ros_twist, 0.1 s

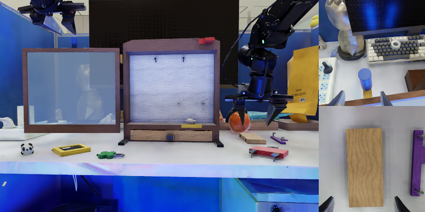R 539 -289 58, 38 -7 -92, -17 -98 0, 59. L 535 238 314, 90 -11 -43, -12 -99 -1, 35. Camera -39 -17 124, 100 0 -3, 0 -100 0

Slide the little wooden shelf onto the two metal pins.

right_twist: {linear: {x: 0.024, y: 0.000, z: -0.080}, angular: {x: 0.00, y: -0.03, z: 0.00}}
right_gripper: {position: 0.060}
left_twist: {linear: {x: 0.000, y: 0.000, z: 0.000}, angular: {x: 0.00, y: 0.00, z: 0.00}}
left_gripper: {position: 0.036}
